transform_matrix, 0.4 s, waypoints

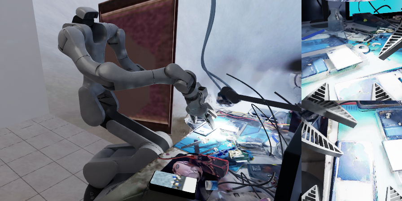R 391 5 44, 19 54 -82, 95 -32 1, 94. L 407 108 45, 71 -57 -42, -63 -78 -1, 60. Base. Camera 577 -1188 604, -35 87 -34, 93 38 0
right matrix: 0.255 0.948 0.188 0.391 0.777 -0.317 0.543 0.005 0.575 0.008 -0.818 0.044; gripper: 0.094
left matrix: 0.322 -0.629 0.708 0.407 -0.273 -0.777 -0.567 0.108 0.907 -0.011 -0.422 0.045; gripper: 0.060
base: 0.000 0.000 0.000

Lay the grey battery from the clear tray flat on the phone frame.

right matrix: 0.252 0.948 0.194 0.383 0.777 -0.317 0.544 -0.028 0.577 0.014 -0.817 0.069
left matrix: 0.379 -0.409 0.830 0.431 -0.185 -0.912 -0.366 0.087 0.907 -0.015 -0.421 0.047; gripper: 0.073
